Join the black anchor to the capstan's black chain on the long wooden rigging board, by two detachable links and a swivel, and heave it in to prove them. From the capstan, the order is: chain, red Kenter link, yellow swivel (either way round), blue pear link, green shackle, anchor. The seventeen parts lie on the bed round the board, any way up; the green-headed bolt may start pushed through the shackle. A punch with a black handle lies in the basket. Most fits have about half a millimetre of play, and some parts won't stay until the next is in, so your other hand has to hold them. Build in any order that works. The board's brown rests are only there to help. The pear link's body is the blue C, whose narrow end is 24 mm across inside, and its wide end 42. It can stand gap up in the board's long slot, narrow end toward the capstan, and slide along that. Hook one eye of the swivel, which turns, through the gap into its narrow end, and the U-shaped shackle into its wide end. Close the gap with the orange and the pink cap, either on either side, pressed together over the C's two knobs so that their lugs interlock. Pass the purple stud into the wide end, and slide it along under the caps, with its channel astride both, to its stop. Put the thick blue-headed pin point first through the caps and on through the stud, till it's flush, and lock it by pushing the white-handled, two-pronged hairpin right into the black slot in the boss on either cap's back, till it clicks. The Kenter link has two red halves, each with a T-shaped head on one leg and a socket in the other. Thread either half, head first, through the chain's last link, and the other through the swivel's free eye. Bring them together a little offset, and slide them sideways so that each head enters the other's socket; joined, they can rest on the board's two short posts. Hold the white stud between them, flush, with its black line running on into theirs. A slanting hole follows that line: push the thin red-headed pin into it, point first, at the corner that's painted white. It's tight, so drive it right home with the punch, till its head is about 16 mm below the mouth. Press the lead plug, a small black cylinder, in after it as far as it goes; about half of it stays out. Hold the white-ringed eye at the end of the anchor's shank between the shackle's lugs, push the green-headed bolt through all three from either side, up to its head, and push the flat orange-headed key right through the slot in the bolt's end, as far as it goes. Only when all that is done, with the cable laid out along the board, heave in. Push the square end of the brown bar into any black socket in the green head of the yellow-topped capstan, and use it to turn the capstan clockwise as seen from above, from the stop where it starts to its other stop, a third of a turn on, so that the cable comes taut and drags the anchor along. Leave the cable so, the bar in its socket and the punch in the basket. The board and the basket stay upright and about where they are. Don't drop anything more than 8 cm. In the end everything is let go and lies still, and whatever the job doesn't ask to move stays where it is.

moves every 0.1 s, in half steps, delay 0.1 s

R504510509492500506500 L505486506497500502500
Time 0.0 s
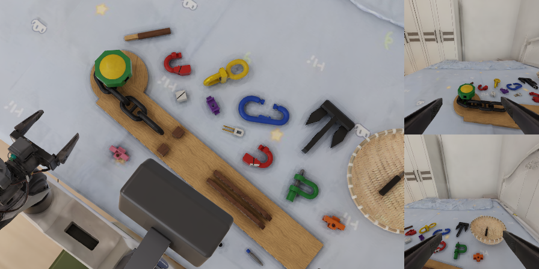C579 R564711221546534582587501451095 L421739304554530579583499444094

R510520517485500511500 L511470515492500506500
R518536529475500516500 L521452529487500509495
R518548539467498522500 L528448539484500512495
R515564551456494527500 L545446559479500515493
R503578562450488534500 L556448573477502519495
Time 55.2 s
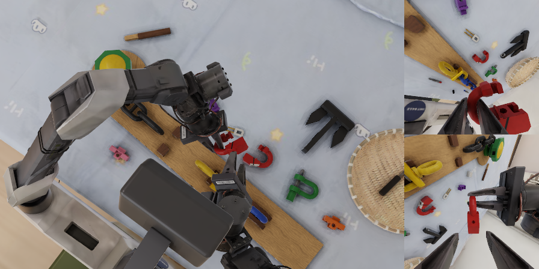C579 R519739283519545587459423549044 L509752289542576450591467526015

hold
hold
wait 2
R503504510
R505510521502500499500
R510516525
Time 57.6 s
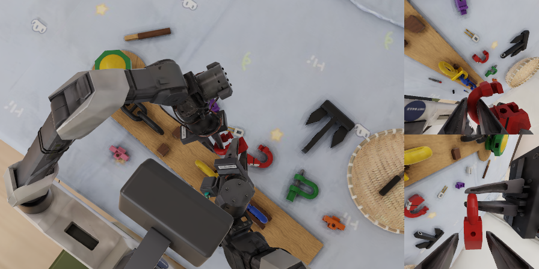C579 R521743291520544587458423549044 L509752289542576450591467526015

hold
R500500500499500498460
R500500500499500498460
R500500500500500500472
R500500500500500500479
R502500499500500500479
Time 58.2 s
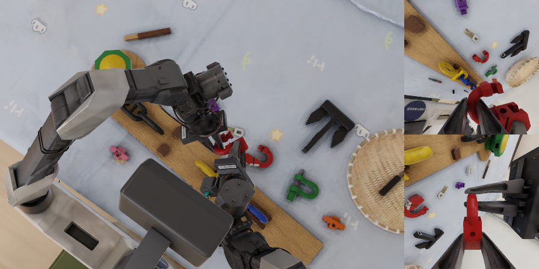C579 R521743291520544587458423549022 L509752289542576450591467526015

R500500500500500500479
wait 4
L500500500500500500514
L500500500500500500514
L500500500500500500511
hold
hold
hold
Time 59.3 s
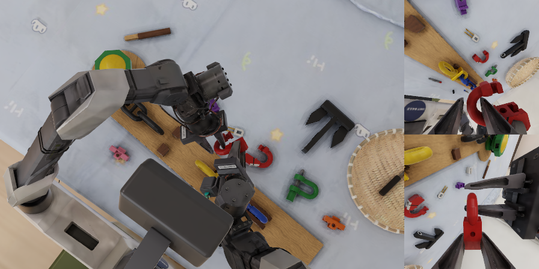C579 R521743291520544587458423549022 L509752289542576450591467526028

hold
L494488509
L487476517
L483462525
L481454531
L484458529
L485464523
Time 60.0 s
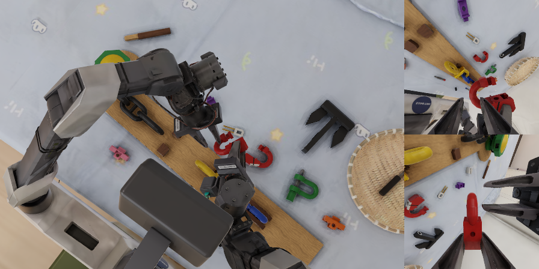C579 R521743291520544587458423549022 L505745294541576449591468525028

L492480513
L498490507
hold
hold
hold
R502500496499502508490 L500490500506506495500
